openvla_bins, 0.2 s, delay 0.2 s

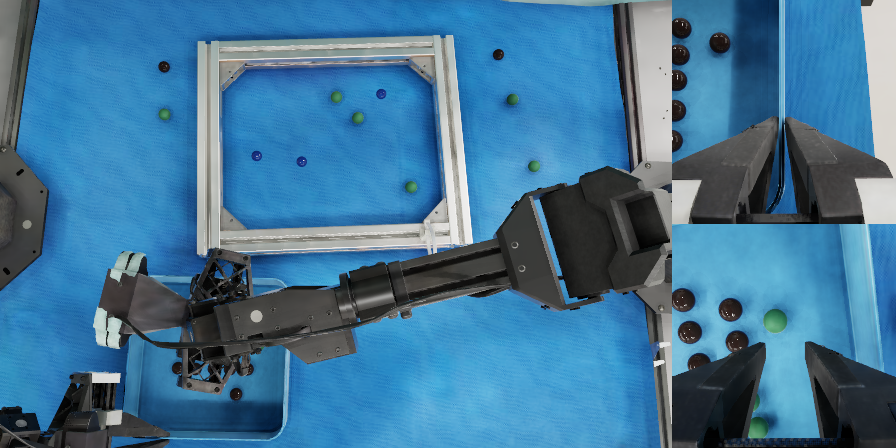R -160 113 718, -36 12 92, 18 -96 20, 22. L -207 248 686, 71 16 69, -2 98 -21, 3. Camera 791, 3 -21 -98

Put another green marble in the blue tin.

147 115 127 127 132 132 113 128 128 128 128 128 128 0
